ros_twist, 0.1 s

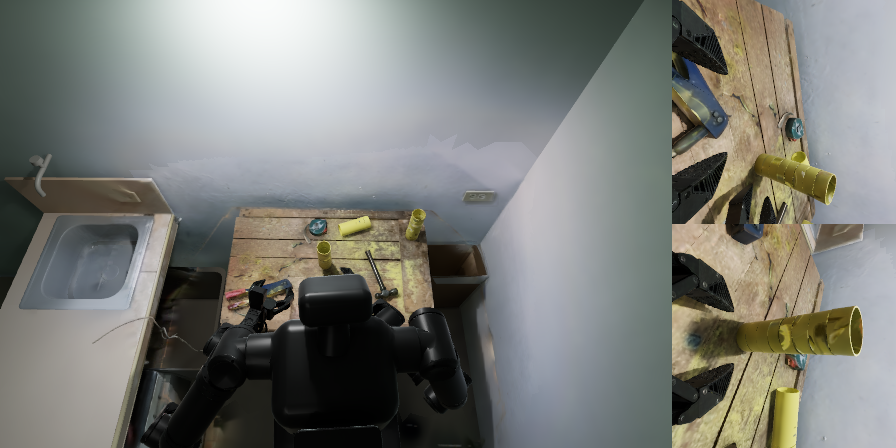R 389 -9 19, 80 37 -48, 42 -91 1, 69. L 344 185 70, 83 -30 -47, -34 -94 0, 94. Camera -161 2 1396, 48 -2 -87, -5 -100 0

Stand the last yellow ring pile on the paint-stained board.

right_twist: {linear: {x: 0.109, y: 0.045, z: -0.050}, angular: {x: 0.00, y: 0.04, z: 0.03}}
right_gripper: {position: 0.064}
left_twist: {linear: {x: 0.000, y: 0.000, z: 0.000}, angular: {x: 0.00, y: 0.00, z: 0.00}}
left_gripper: {position: 0.094}
